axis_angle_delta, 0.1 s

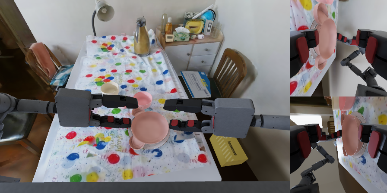R 504 -110 114, 29 91 -28, -8 -27 -96, 106. L 516 62 111, 13 -95 -28, 3 -28 96, 106. Base. Head 0 45. Camera 134 0 604, 70 0 -71, 0 -100 0

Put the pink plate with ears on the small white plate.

right position: -0.1 -0.7 -0.1; rotation: -0.66 0.00 -0.75 0.1
left position: 0.0 0.8 -0.1
base: 0.0 0.0 0.0
head: 0.0 -0.1
